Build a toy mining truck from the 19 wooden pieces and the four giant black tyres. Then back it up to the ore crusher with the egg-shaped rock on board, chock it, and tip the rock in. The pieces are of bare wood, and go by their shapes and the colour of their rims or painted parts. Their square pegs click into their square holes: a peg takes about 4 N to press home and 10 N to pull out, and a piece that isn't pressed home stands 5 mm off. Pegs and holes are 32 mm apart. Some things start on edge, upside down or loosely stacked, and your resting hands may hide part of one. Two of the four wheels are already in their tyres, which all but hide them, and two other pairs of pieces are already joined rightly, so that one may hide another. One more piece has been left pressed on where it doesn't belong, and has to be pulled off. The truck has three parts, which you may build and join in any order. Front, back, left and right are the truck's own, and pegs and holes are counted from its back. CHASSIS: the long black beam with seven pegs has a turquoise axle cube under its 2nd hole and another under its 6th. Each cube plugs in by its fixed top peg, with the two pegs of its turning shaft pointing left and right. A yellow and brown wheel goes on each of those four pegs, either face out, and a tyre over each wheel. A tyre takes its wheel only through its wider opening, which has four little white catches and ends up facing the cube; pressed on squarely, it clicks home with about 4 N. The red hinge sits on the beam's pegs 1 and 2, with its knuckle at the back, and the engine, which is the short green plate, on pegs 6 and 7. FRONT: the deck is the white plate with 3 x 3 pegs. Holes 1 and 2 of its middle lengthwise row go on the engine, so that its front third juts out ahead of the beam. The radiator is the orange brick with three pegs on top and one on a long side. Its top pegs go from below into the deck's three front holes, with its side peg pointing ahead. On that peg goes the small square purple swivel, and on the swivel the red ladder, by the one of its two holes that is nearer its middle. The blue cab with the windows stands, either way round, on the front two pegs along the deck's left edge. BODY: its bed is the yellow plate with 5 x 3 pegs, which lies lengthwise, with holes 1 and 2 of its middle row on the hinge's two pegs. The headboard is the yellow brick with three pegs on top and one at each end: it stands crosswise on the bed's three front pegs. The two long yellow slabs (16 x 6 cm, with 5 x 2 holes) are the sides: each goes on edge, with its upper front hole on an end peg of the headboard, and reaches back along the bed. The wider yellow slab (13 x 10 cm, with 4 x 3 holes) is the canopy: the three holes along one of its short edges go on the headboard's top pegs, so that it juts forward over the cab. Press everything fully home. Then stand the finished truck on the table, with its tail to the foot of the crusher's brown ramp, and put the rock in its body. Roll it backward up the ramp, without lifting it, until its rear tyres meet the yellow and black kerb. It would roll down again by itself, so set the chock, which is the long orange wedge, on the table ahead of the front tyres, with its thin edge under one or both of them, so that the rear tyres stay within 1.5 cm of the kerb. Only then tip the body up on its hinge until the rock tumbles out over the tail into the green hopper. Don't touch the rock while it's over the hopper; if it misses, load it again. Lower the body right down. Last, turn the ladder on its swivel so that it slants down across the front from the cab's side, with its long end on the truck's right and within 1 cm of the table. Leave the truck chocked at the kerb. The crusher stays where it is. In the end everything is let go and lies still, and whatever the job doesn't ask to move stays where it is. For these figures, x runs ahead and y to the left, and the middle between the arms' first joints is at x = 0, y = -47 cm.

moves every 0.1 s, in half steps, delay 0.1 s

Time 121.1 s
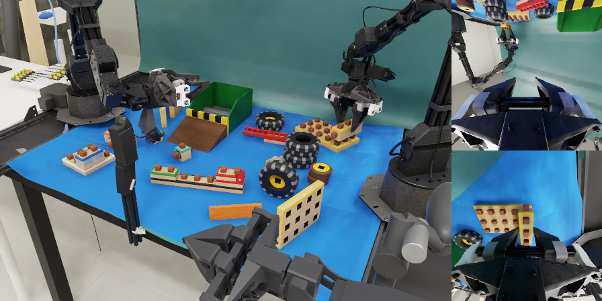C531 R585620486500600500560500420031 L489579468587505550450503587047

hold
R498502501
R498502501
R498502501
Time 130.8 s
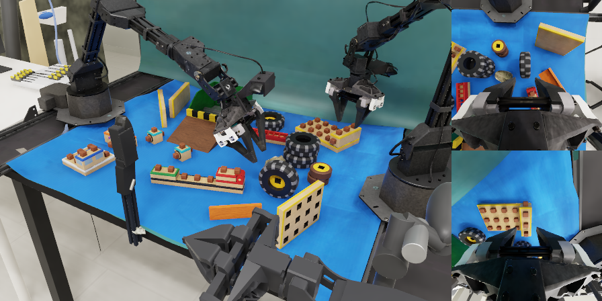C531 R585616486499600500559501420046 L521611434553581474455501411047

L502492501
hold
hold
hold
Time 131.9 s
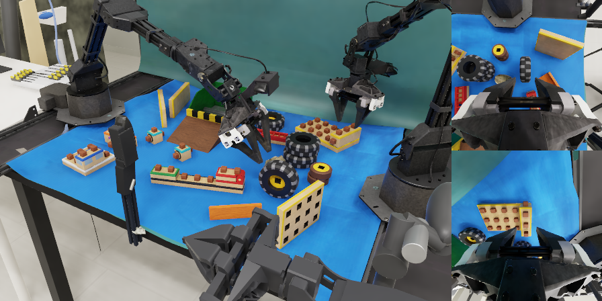C531 R585616486499600500559501420047 L524612432555579473455501411047

L513528496
L511530497
L511532495
L511530495
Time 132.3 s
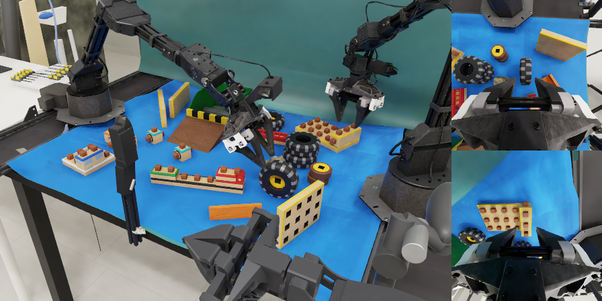C531 R585616486499600500559501420047 L526614432555579473455500411047

L511528495
L511528495
L508526498
L504522499
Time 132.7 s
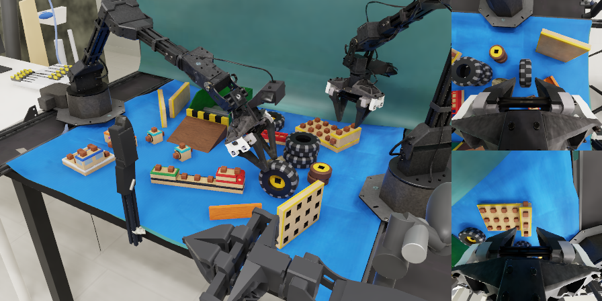C531 R585616486499600500559501420047 L527616431555579473456500410047

L504518499
L504518499
L502518499
L502516499
L502512499
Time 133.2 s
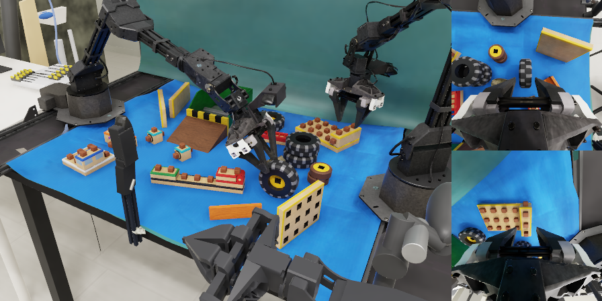C531 R585616486499600500559501420047 L528617431555579473455501410047

L502508499
L500506500
hold
hold
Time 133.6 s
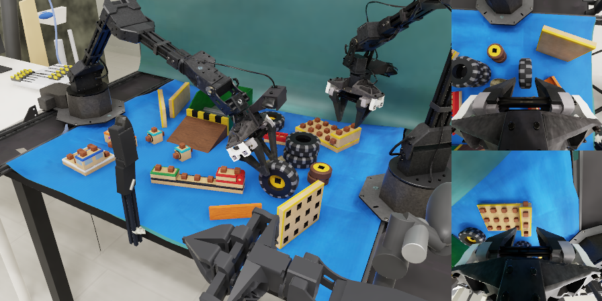C531 R585616486499600500559501420047 L528618431554580473455501411047

hold
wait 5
L500498500498500501460
L500500500500500500460
L500498500500500500467
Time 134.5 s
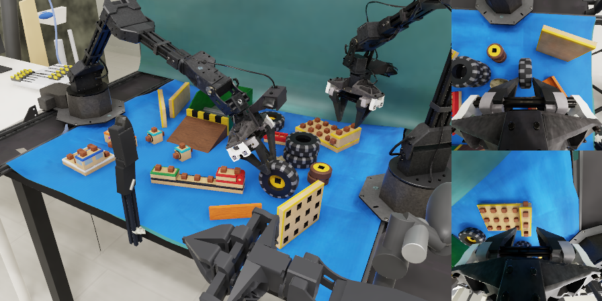C531 R585616486499600500559501420047 L528618431554580473455501411031

L501500502500500500470
L500500500500500500470
L500498500500500500470
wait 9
L499470502
L495440506500498500490
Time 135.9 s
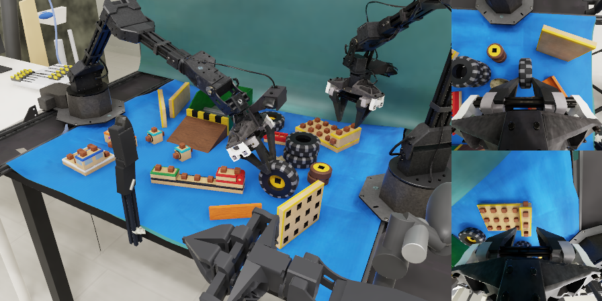C531 R585616486499600500559501420047 L527618431553581475455501411031

L471420542493484506490
L445400575486472508490
L428402601483464511490
L421414612482462516490
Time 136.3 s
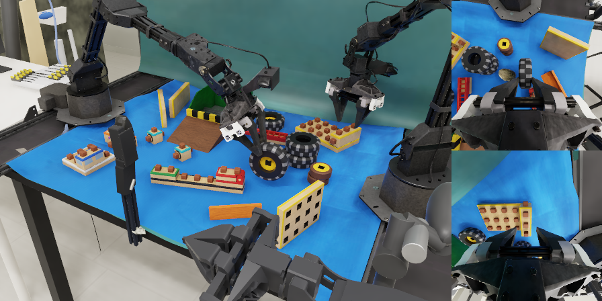C531 R585616486499600500559501420047 L520606442552582477468494406031

L417426613484462517490
L415432613484460517490
L413434614484462517490
L412436612485462519490
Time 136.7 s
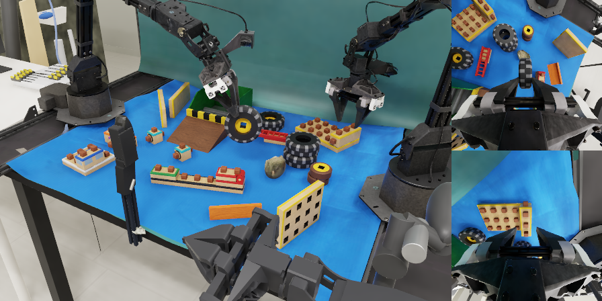C531 R585616486499600500559501420047 L505593461548586481492483402031

L430452588488470516490
L448470564493478512490
L470492532496488507490
L483504513499494504490
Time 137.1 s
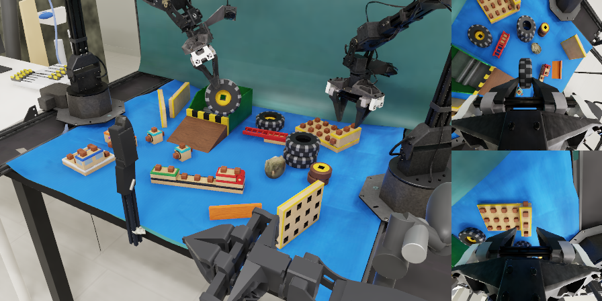C531 R585616486499600500559501420047 L496585474545588483508477403031

L493508504
L494508500
L494508500
L496508499
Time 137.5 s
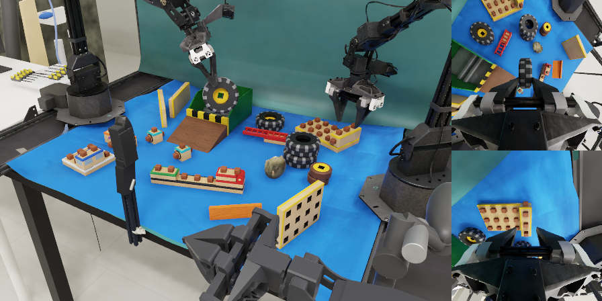C531 R585616486499600500559501420047 L496585475544588483510477403031

L496506499
L497504497
hold
hold
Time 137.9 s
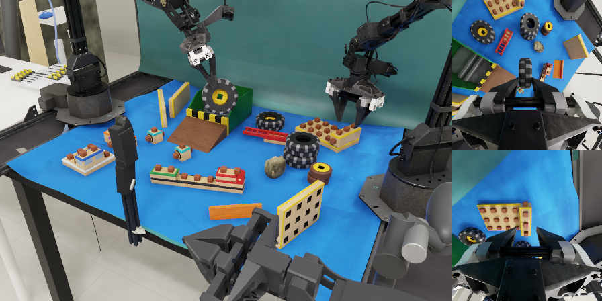C531 R585616486499600500559501420047 L495586475544588484510477403031

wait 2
R498490488503480495500
R497480476505458490500
R484476467506430484500
R475476464504412480500
